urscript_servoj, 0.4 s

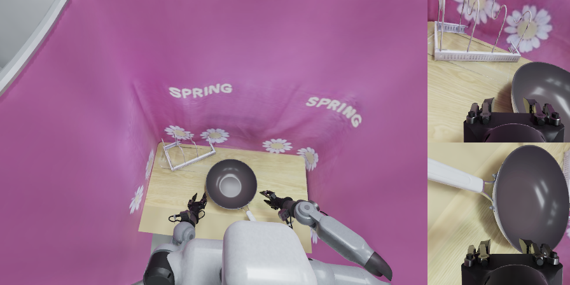R joints 42 -4 -108 130 -20 -1 -32, 339 -207 154, 38 41 -83, 66 51 55, 54. L joints 101 -71 -20 -134 -41 28 -29, 336 147 147, 79 -14 -59, 11 -93 36, 53. Camera 64 57 1346, 45 3 -89, 6 -100 0
servoj([0.7307, -0.0763, -1.8914, 2.2701, -0.3426, -0.0250, -0.5574]) # right
rq_move(100) # right
servoj([1.7699, -1.2440, -0.3437, -2.3471, -0.7108, 0.4936, -0.4995]) # left
rq_move(103) # left

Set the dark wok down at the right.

servoj([0.7316, 0.1003, -1.8917, 2.2516, -0.4431, -0.0076, -0.6086]) # right
rq_move(102) # right
servoj([1.6775, -1.2233, -0.2826, -2.2962, -0.8206, 0.4941, -0.5993]) # left
